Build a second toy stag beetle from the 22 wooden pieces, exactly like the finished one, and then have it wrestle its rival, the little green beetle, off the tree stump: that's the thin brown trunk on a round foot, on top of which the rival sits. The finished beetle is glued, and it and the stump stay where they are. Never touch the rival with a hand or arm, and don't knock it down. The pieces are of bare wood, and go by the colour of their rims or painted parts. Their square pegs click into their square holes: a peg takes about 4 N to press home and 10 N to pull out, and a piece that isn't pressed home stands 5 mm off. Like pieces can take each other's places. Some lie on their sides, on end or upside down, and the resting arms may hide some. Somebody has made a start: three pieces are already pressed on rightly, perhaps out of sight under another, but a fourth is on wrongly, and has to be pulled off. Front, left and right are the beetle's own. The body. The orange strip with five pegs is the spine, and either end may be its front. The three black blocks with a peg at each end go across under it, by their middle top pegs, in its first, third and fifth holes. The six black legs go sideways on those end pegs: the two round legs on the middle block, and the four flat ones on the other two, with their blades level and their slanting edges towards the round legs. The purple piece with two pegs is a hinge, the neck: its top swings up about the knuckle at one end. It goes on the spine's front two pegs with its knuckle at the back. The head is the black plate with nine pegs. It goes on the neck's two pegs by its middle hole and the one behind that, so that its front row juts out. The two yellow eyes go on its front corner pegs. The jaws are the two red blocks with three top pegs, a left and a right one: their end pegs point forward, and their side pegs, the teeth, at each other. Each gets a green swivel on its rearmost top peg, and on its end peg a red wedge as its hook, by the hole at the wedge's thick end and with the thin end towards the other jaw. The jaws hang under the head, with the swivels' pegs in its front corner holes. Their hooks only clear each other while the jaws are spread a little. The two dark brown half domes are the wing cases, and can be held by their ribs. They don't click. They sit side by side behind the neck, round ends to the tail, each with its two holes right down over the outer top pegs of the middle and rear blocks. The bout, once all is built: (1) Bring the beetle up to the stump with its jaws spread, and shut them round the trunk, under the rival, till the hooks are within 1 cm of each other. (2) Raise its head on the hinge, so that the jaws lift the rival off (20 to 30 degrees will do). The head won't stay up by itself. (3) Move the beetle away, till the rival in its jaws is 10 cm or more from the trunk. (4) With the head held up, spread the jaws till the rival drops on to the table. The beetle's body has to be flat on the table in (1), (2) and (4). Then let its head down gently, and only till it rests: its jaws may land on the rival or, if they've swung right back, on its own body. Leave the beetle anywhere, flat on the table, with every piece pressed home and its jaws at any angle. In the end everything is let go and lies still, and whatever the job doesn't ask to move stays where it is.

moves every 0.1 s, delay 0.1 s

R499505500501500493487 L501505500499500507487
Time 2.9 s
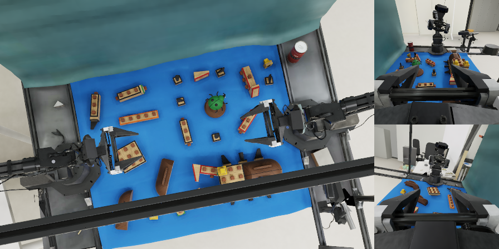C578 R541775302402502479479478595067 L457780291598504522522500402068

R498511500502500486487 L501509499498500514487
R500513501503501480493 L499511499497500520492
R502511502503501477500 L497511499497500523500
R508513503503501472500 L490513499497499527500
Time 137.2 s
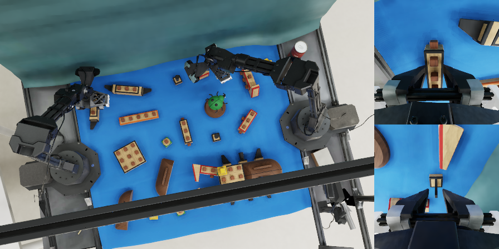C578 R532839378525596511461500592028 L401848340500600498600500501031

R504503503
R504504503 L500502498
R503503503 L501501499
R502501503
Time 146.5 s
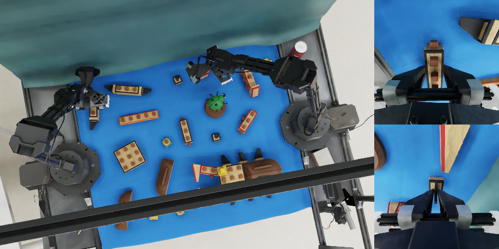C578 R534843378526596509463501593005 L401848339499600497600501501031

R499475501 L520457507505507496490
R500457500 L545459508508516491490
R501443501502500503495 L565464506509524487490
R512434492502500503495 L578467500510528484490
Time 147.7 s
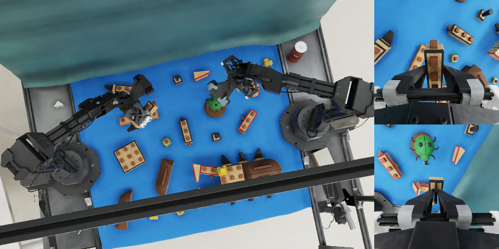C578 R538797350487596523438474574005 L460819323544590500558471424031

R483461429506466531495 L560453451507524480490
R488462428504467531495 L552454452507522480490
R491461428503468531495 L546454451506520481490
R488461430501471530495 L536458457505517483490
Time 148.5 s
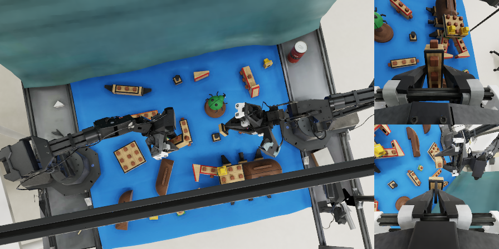C578 R526773305422562495439424524005 L487801293566572481505470405031

R453514488 L509479493501502493490
R463514490 L506481500501500495490
R470513491 L505483501501500495490
R481506493 L504484501501500496490
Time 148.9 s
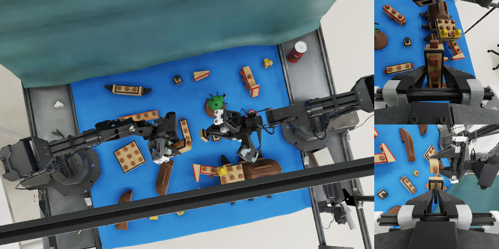C578 R512779302421562495439424524005 L489798290568570479500470404031

R489499494 L504483501501500496490
R493496495 L504485501501499496490
R494495495 L504484501501499496490
R494494495 L504486501500499496490
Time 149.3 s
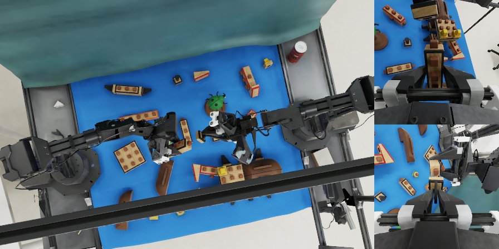C578 R510781302421561496439424524005 L489798290568570479500471404031

R494495495 L504485501500499496490
R494495495 L504484501500499496490
R494495496 L503485501501499496490
R494494496 L503485502501499496490
R494496496 L504484501501499496490
R494494497 L504485501501499496490
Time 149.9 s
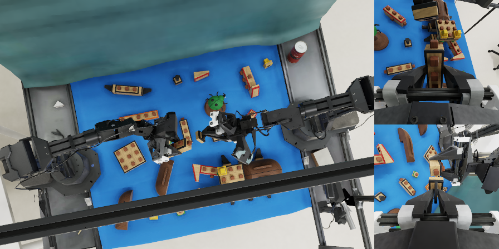C578 R510781302421561496439424524005 L489798290568570479500471404031

R495495496 L504485501500500496490
R494495496 L503485501500500496490
R494494496 L503485500500500496490
R495494495 L504485501501499496490
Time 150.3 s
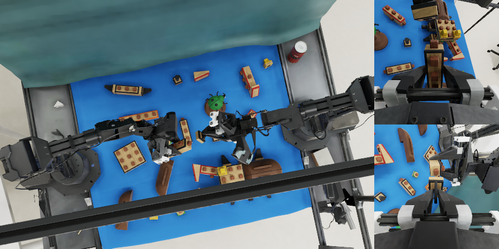C578 R510781302421561495439424524005 L489798290568570478500471404031

R495495496 L504486501501499496490
R495495495 L503486501501499496490
R495495496 L503485501500499496490
R495495496 L504486501500499496490
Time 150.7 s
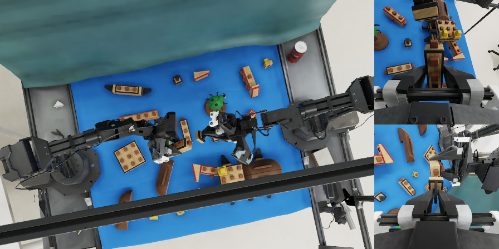C578 R510781302421561495439424524005 L489798290568570479500471404031

R494494497 L503485501500499496490
R495495495 L503486500501500497490
R495494495 L503485500501500496490
R494494496 L504485501501500496490
R494495496 L503485500500499496490
R495495496 L503485501500499496490
R493497495 L503486500500499496490
R492501494 L504485501500500496490
R491501494 L503485500500500496490
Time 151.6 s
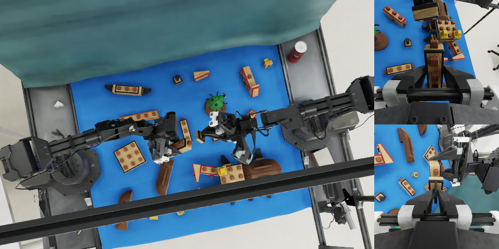C578 R510781301421561496440424524005 L489798290568570479500471404031

R491501494 L503486501501499496490
R491503494 L504486502501499496490
R491504494 L503487502501499497490
R491504493500499501495 L503485501501499496490
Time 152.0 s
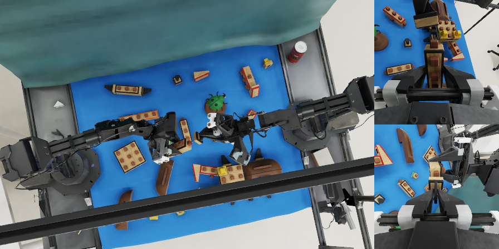C578 R508782301421561495440424524005 L489798290569570479500471404031

R492503494 L503486501500500496490
R491501494 L503486502500499496490
R489499494499500502495 L503487501500499497490
R490498494 L503487501501499497490
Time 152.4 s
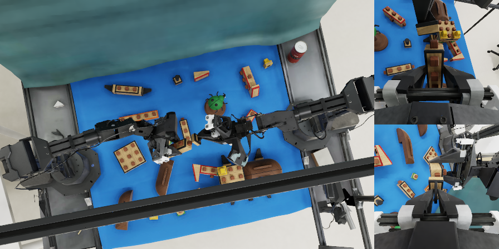C578 R506784300421561495440423523005 L489798290569569479500471404031

R491497493 L503486502501499497490
R491497494 L503486500500500497490
R492496493 L503486501500500496490
R493495492 L504485500500499496490
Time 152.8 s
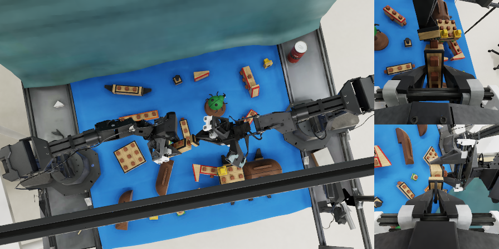C578 R505785299421561496440423523005 L489798290568570479500471404031

R493492492 L504486502500499496490
R493493492 L504486501501499496490
R494491491 L504485502500499496490
R493491491 L503486501501499496490
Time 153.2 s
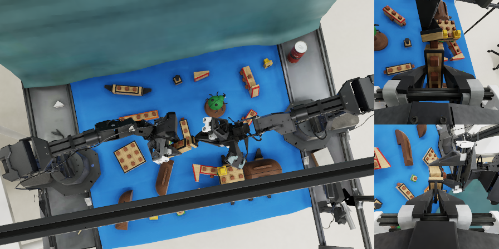C578 R504784298420560496441423523005 L489798290568570479500471404031

R494491491498500502495 L503486501501499496490
R493490489498500502495 L503487501500499497490
R493492489499500500495 L503487502500499497490
R493492490500500499495 L503486503500499496490
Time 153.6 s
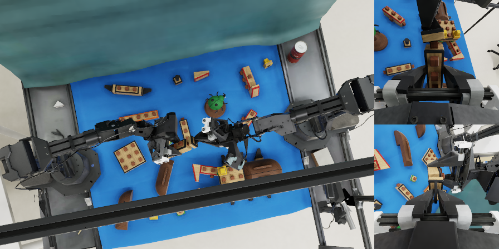C578 R504784298420561497440423524005 L489798289568570478499471404031

R493492491501501498495 L503486503500499496490
R493494492501501497495 L504487503500498497490
R493493491501501497495 L504487503501498496490
R494495493502501496495 L504487505501498496490
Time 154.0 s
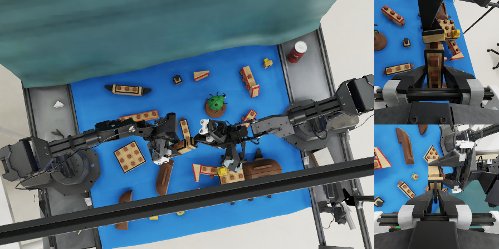C578 R503783297424565500437426523005 L489798289568570478499471404031

R493493492502501496495 L504485505500498496490
R494493492502501496495 L504486503500499496490
R494494493502500497495 L504486503500498496490
R494495494502501496495 L503486504501499496490
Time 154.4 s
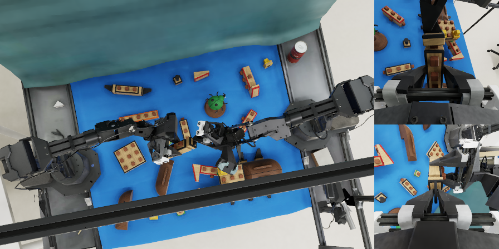C578 R503783297428570504433429522005 L489798289568570478499471404031

R494497494 L503486504500498496490
R495498495 L503487504501499497490
R495501496 L503487503500499497490
R495502496 L503487503500499497490
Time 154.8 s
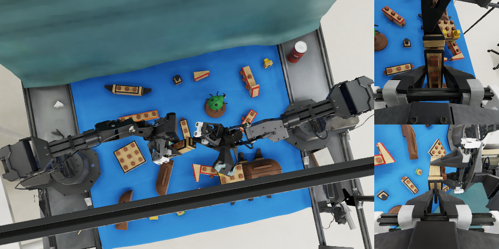C578 R503783297431572506430432521005 L489798289568570478499471404031

R495505496 L503487503500498496490
R495508496 L504487504500498496490
R495508498499500500495 L504486503500498496490
R496510498 L504487504500498496490
